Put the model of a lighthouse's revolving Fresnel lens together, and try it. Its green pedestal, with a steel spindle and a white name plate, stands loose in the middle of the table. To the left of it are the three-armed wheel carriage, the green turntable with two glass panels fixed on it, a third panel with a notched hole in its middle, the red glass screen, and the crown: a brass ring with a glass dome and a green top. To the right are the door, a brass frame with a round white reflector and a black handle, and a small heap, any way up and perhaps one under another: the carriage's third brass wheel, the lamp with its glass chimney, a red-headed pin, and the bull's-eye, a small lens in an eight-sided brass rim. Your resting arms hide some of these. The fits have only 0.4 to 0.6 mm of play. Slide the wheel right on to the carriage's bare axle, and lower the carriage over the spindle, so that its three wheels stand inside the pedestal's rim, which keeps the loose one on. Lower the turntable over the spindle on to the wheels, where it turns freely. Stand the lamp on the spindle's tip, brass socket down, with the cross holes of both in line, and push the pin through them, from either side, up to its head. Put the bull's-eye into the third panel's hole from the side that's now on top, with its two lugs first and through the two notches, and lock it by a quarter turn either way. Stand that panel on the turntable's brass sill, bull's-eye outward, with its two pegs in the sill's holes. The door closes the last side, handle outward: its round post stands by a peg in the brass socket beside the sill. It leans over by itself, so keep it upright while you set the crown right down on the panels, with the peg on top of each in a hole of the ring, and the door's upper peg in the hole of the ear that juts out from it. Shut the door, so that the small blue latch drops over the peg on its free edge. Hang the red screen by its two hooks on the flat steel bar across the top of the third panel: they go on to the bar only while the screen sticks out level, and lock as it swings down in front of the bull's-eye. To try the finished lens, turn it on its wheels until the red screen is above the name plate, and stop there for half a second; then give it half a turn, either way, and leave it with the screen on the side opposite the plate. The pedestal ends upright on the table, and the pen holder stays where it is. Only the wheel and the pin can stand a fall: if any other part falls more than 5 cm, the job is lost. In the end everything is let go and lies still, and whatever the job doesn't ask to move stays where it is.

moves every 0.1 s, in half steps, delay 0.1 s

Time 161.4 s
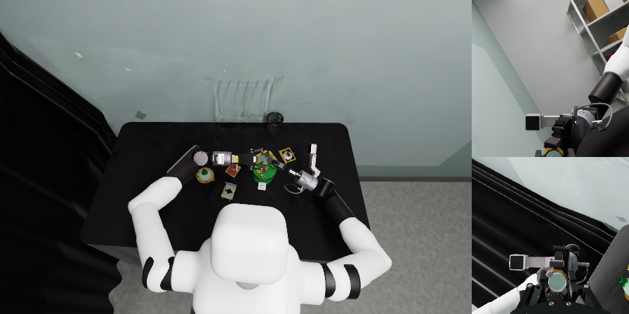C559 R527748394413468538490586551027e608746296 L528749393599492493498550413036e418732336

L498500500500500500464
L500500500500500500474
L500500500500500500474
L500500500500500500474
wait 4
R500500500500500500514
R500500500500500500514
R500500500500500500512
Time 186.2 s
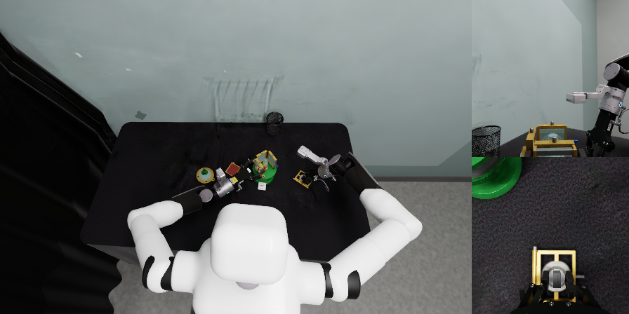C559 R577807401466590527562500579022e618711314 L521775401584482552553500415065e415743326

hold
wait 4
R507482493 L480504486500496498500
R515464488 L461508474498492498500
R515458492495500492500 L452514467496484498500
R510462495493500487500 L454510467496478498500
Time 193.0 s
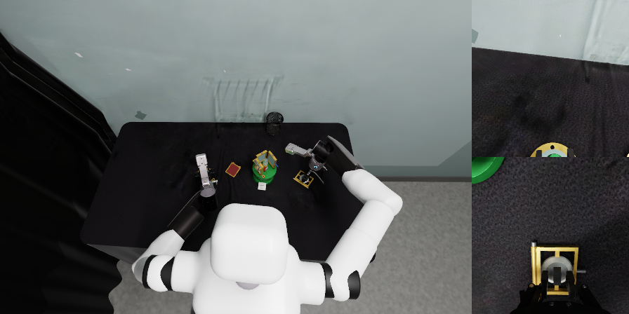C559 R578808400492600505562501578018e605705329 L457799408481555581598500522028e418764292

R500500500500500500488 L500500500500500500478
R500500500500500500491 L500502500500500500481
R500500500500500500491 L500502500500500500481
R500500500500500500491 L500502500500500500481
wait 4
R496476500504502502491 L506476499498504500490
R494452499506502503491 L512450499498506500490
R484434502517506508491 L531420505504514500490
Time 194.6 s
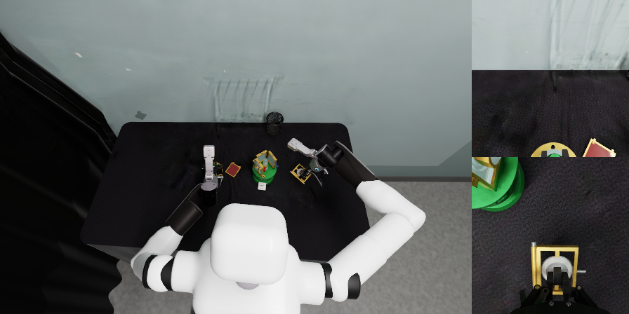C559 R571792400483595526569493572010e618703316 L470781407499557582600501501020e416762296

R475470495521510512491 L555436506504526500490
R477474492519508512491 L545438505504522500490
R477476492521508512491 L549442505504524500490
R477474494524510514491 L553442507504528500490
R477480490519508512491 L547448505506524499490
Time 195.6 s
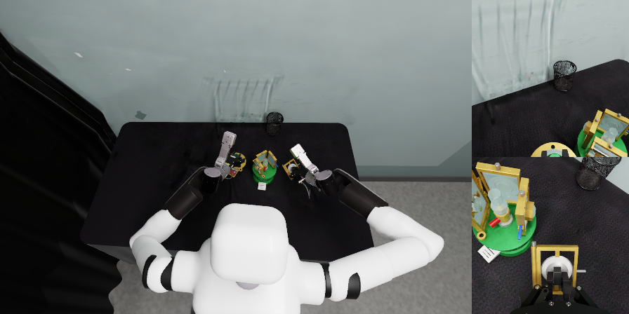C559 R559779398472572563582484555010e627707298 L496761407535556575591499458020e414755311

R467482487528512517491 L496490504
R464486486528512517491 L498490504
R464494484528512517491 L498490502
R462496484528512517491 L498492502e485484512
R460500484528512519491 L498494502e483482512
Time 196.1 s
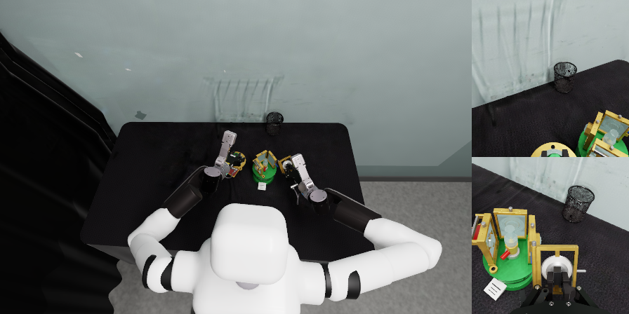C559 R551773397472546584591484539010e627712295 L496761407535555576591500458020e413753313

R458502484528512519491 L498496502
R458508484526510517491
R458510486526510517491
R461512488528512517491
R461516488528512517491 Le489486509
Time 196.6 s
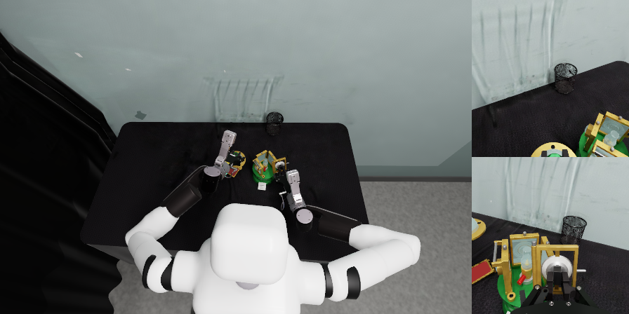C559 R541771395478512597597491523010e620726300 L496760407535555576591500458020e411751314

R465524488524510516491 Le487486509
R469526491517508512491
R475522493515506510491
R485512495509504505491e477538488
R492514499504502502491e486530481
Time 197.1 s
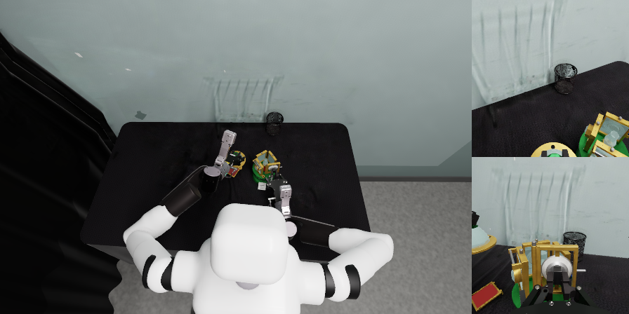C559 R535774393485495599599497515010e611739303 L496760407535555576591500458020e410750315

R496512500504502504491
R494516499504502504491
R494512499504502504491
R494512499504502504491 Le492490505
R496508500e486524479 Le492490505
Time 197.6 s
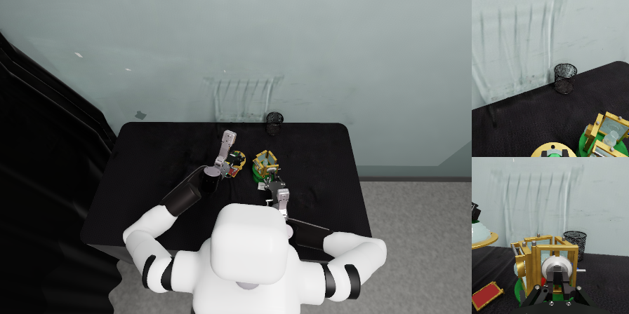C559 R534777393487491599599500513010e607745301 L496760407535555576591500458020e410749315

R498504500e492518479
R502504500
hold
hold
hold
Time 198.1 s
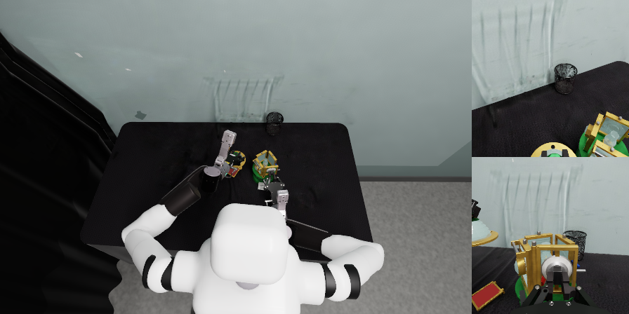C559 R534778393487490599599500513010e606747298 L496760407535555576591500458020e409748316

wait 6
R500502498
R500504498
R500504498498498500491
R500504498e502506484
R504504498e500508482
R506506497
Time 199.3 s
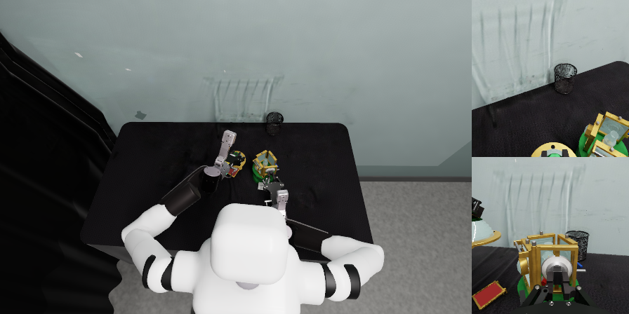C559 R533779393486490599599500514010e606748297 L496760407535555576591500458020e409748316

R502506500
R502504500
R500504500
R500504500
R500506500e495510488
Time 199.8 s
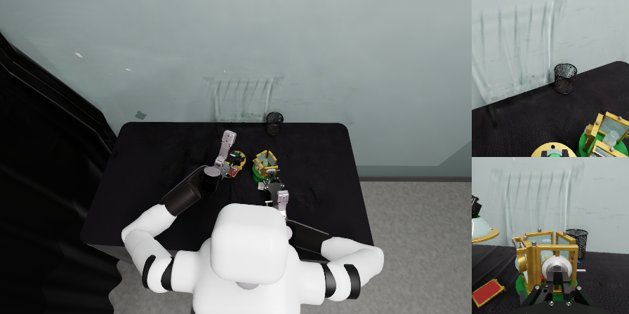C559 R534780393486491599599500514010e605749296 L496760407535555576591500458020e409748316

R500506500e495510486
R500508500
R500504500
hold
hold
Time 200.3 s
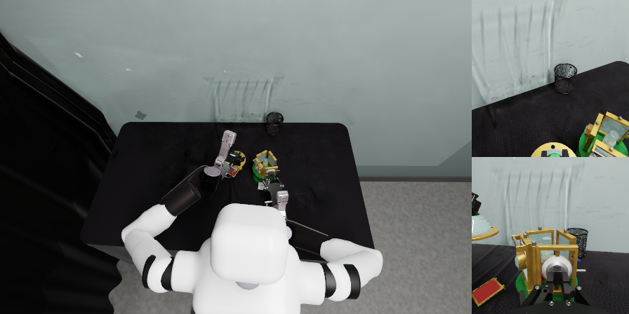C559 R534781393486491599599500514010e605750295 L496760407535555576591500458020e409748316

hold
L532476499500516500490
L564454497500532500490
L573448502502536500490
L571460503502534500490
L545476503500522500490e500462536
L549486503500524500490e500458536
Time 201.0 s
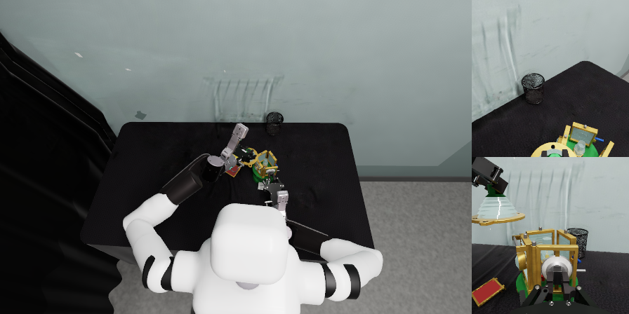C559 R533781393486491599599500514010e605750295 L511752407553555564577500436020e411742325

L557492502502530502490
L543494504502520502490
L538500502500518500490
L540506500500520500490
L536508500500518500490
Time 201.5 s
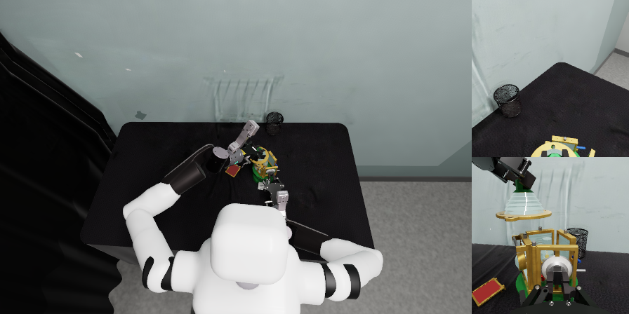C559 R534781393486491599599500514010e605750295 L522751407565555552562500422020e412734332

L532506499500514500490
L522510500500510500490
L516510500500508500490
L512512499
L514510499500504498490
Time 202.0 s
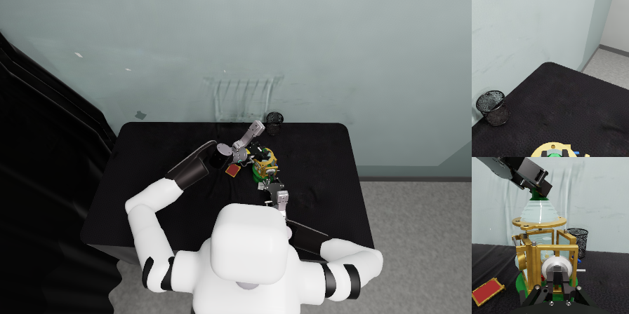C559 R534781393486491599599500514010e605750295 L527754407570555545554501416020e415732335

L514512497500506498490
L512514499
L510508499500504500490
L508502497
L504498498
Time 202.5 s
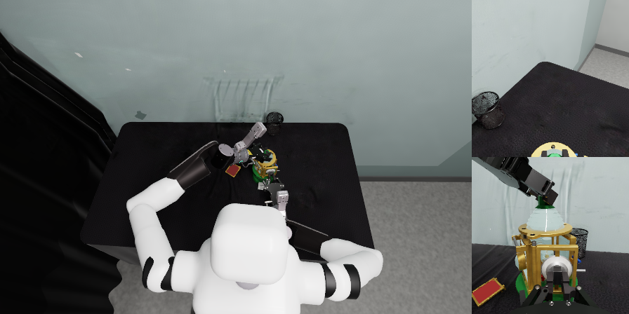C559 R534781393486491599599500514010e605750295 L529756407572555543551500414020e415732335

L504498498
L504498498
L504498498
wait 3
L500502500
L498506500
L498508500
L498510500
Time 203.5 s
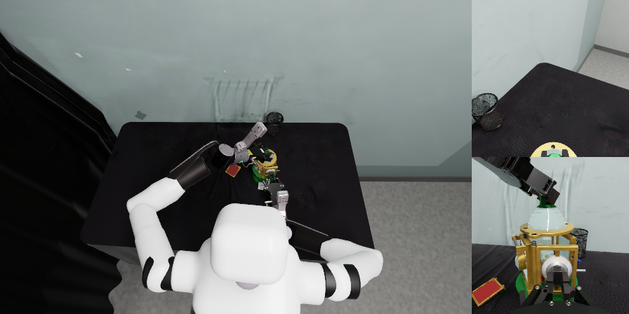C559 R534781393486491599599500514010e605750295 L530756407572555543551501414020e416732335

L496510500
L496510500
L496510500
L496508500
L496508502
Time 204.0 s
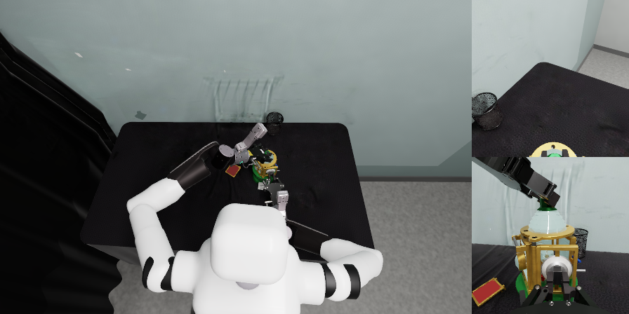C559 R534781393486491599599500514010e605750295 L530757407572555543551500414020e416732335

L496510502
L496510502
L496510500
L496512500
L496514500
L496516500
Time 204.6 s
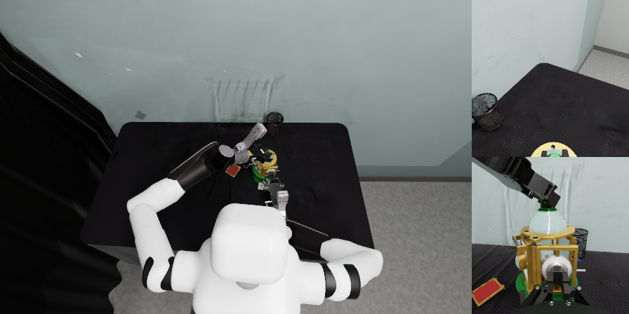C559 R534781393486491599599500514010e605750295 L530757407573554543551501414020e416732335

L496518498
L496518498
L496516498
L496516498
L496516498
L496516498
L496514498
L500500500500500500490
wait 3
L500496500
L500488500
L500490500
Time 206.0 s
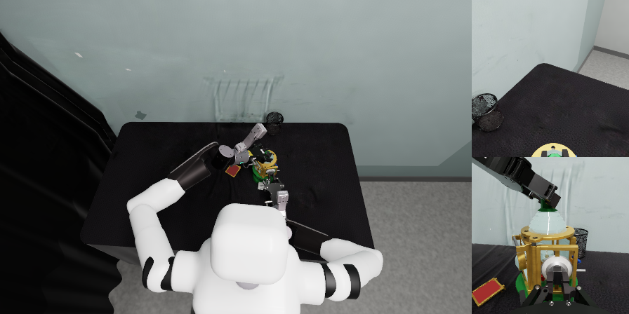C559 R534781393486491599599500514010e605750295 L530757407572554543551501414020e416732335

L502490500
L502490502
L500490502
L500490502
L500490502
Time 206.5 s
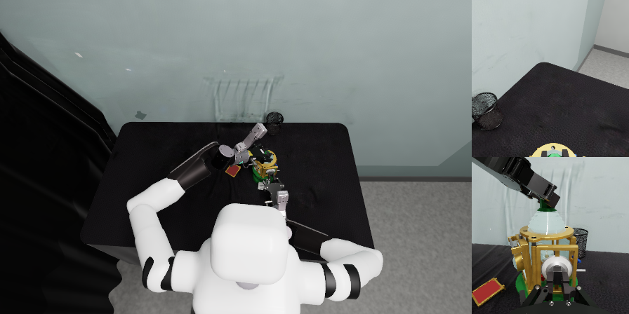C559 R534781393486491599599500514010e605750295 L530757407572554543551501414020e416732335

L500494502
hold
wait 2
L496498498502500496490
L492498497501500492490
L487504493501500490490
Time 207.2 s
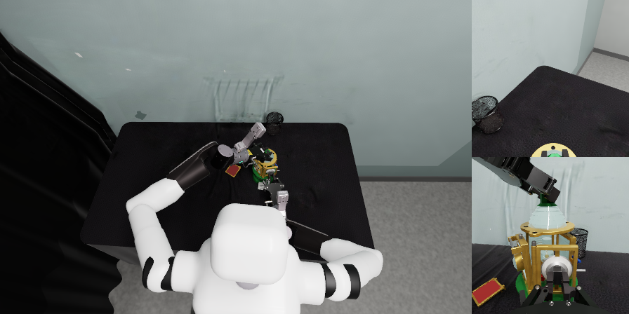C559 R534781393486491599599500514010e605750295 L530755407574551543550500414020e414732334

L487506493501500490490
L485506493501500492490
L487504493501500492490
L491506495
L498508496
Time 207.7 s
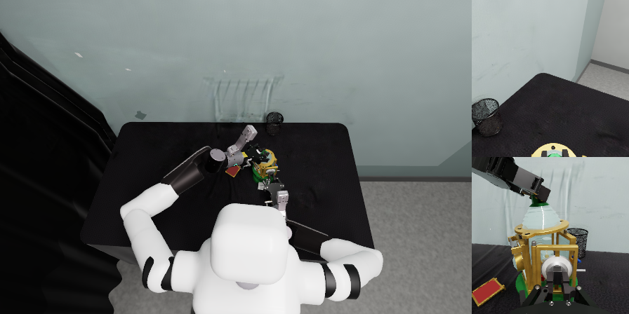C559 R534781393486491599599500514010e605750295 L527755406578545544550497414020e410734330

L500506498
L502506498
L502508498
L502508500
L504508500
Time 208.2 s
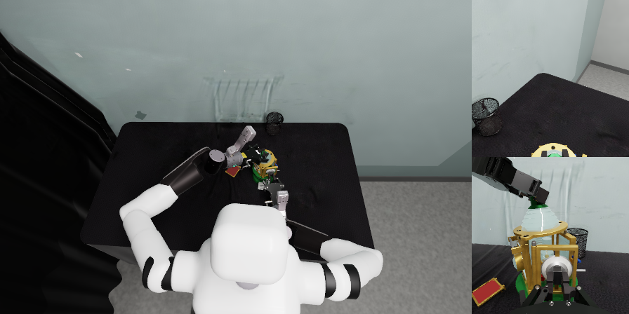C559 R534781393486491599599500514010e605750295 L527756406578545544550497414020e410734330

L506506497
L506504497
L506506499
L506504499
L506506499
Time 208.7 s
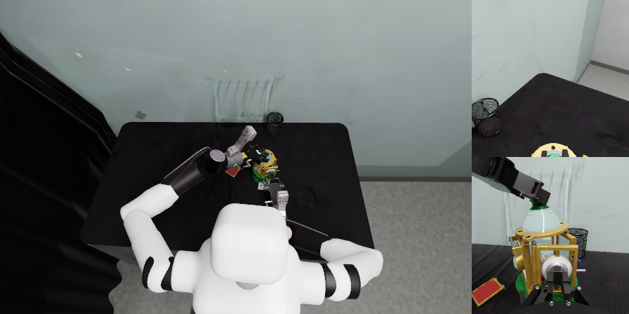C559 R534781393486491599599500514010e605750295 L527756406578544544551497414020e410734330

L506506499
L506506499
L506506499
L506506499
L506508499499500506490
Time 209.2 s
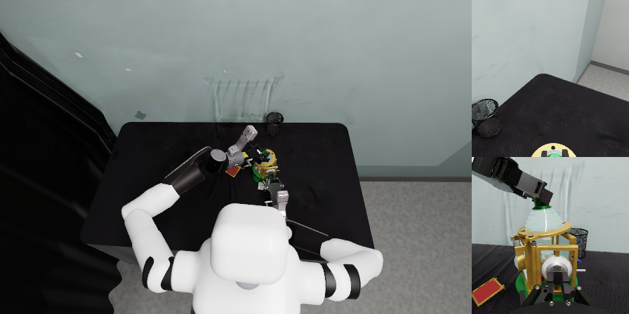C559 R534781393486491599599500514010e605750295 L528756407578544544550497414020e411734331

L506510499497500510490
L506512499497500510490
L506514499495500511490
L504514500495500511490
L504516500497500510490
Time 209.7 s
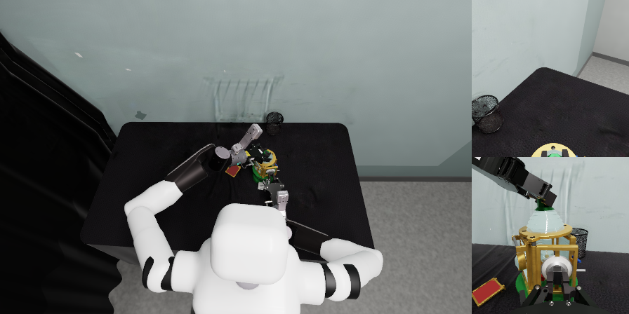C559 R534781393486491599599500514010e605750295 L529757407575551543551499414020e414733333

L502516498499500506490
L500518498
L500518496
L498516496
L498516496
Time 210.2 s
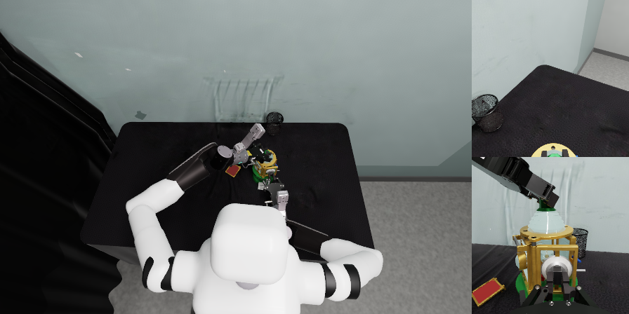C559 R534781393486491599599500514010e605750295 L530757407573552543551500414020e415732334

L498516496
L498516496
L498516496
L500500500500500500490
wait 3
L500496500
L500488500
L500490500
L500490502
L500490502
L500490502
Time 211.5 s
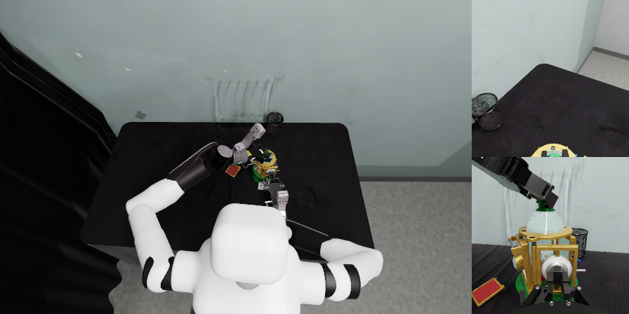C559 R534781393486491599599500514010e605750295 L530757407573553543551500414020e415732334

L500490502
L502492502
L502494502
L502496500
hold
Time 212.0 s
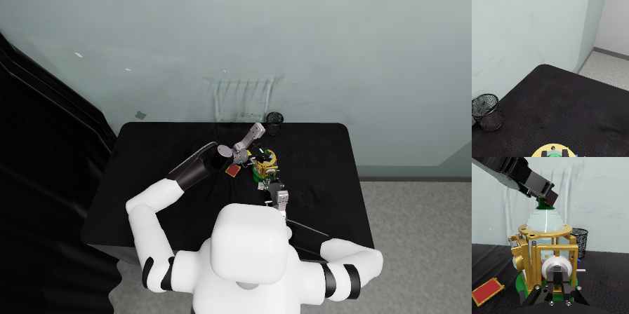C559 R534781393486491599599500514010e605750295 L530757407573553543551500414020e415732334

hold
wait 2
L496500498501500494490
L489498495503500490490
L485506493501500494490
L487508493501500492490
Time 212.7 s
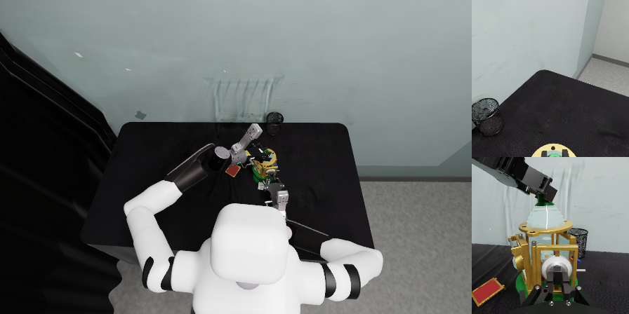C559 R534781393486491599599500514010e605750295 L529755407576548544551499414020e413733333

L487504493501500488490
L487508493499498492490
L494508497
L500506498
L498506498
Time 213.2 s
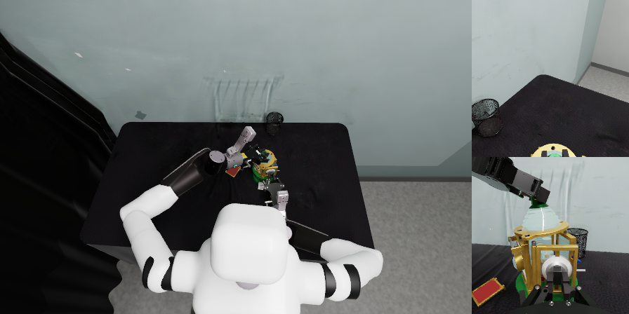C559 R534781393486491599599500514010e605750295 L527756406578543545551497414020e410735330

L498508498
L498508500
L500508500
L500508500
L502508500
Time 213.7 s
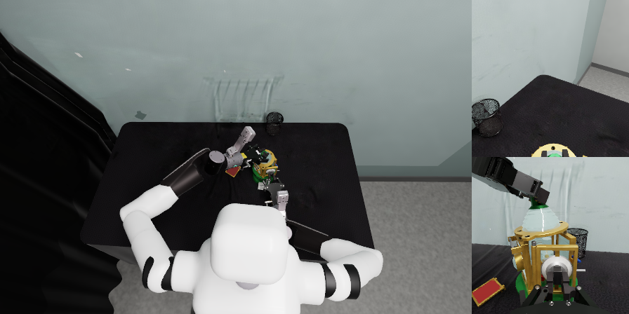C559 R534781393486491599599500514010e605750295 L527756406578543545551497414020e410735329

L504508500
L504506500
L504506498
L504506500
L504506500
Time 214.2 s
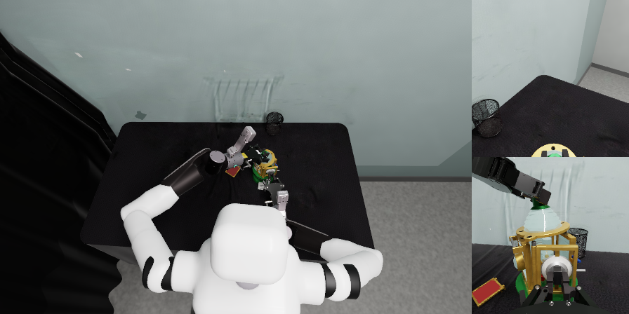C559 R534781393486491599599500514010e605750295 L528756406578543545551497414020e410735330

L504506500
L504506500
L504504502
L504506502499500506490
L506510501497500512490
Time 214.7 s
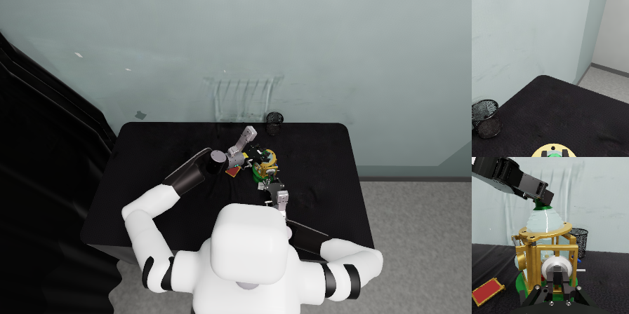C559 R534781393486491599599500514010e605750295 L529757407578544545551497414020e412735331

L506510501497500512490
L504510500497500510490
L502512500497500508490
L502514500497500508490
L500514500499500506490
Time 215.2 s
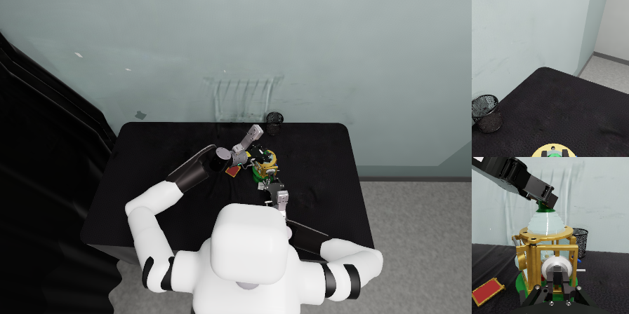C559 R534781393486491599599500514010e605750295 L530758407574551544551499414020e414734333

L500510500
L498510500
L498508500
L498506500
L498506500
L498506500
L498506500
L498504500
L498504500
L500504500
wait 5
R500500504502484500491
R501500510502468500491
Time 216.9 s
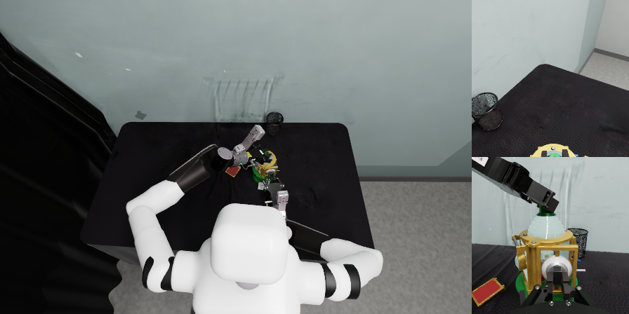C559 R534781393484490598599501516010e606749295 L530759407573552544551500414020e415733334

R501498512502462498491
R501498510502460498491
R499498510502460498491
R499498510502462498491
R501498506502478498491
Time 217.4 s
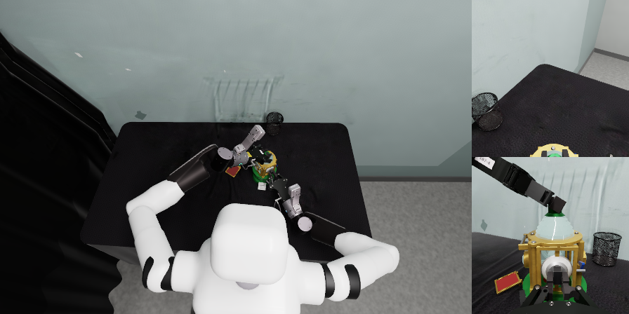C559 R534781396452490587588501548010e613741297 L530759407573552544551500414020e415733334

R500498502502494498492
hold
hold
L498502500498500500540
L498502500498500500540
L500498498500500500540
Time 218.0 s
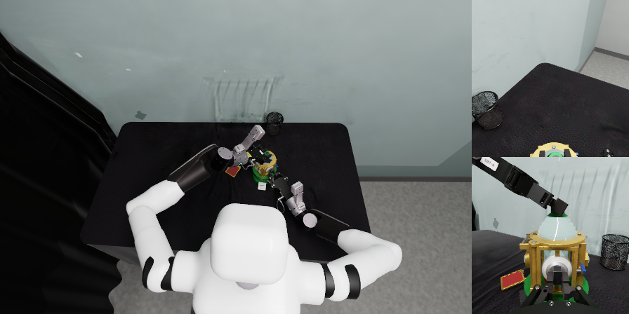C559 R534781396447490584585500553010e614739298 L529760407573553544552500414036e415733334

L504494498500502498522
L502494498500502498508
L500496502
L500496502
hold
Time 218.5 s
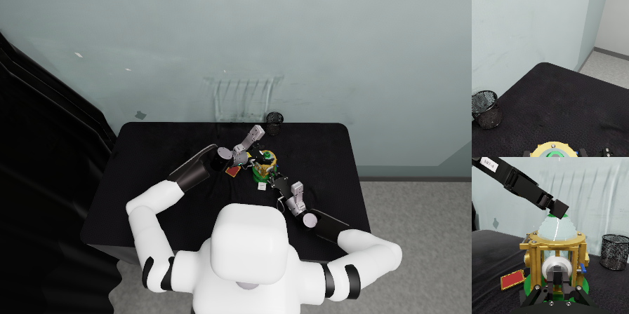C559 R534781396447490584585500553010e614739298 L530760407573553543551500414067e414733333

hold
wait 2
L481488490500498502500
L462478482
L446490485495492507500
L439508490489486511500
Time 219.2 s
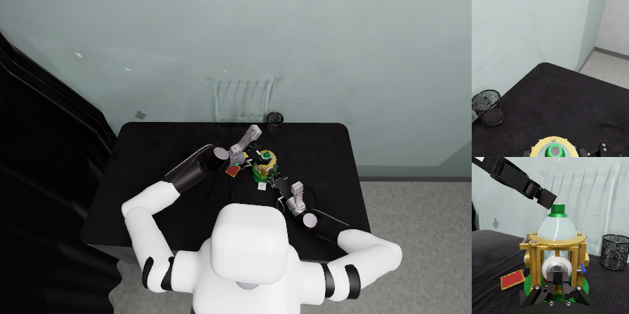C559 R534781396447490584585500553010e614739298 L525757405572554544552500415067e411732332

L439524494486484516500
L438538500486482516500
L454532503489486511500
L456538501489486511500
L452546501487484513500
